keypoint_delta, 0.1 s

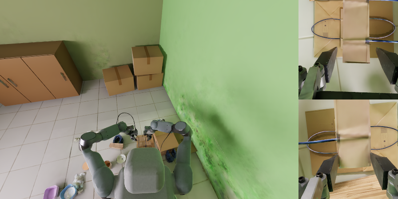R 13 1337 564, -24 97 -9, -9 7 99, 47. L -112 1305 556, 46 89 -1, 9 -6 -99, 58. Camera 1545, 2 75 66, 100 -3 0

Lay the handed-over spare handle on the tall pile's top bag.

R533500505502501510502499489 L470497497501501496501501505
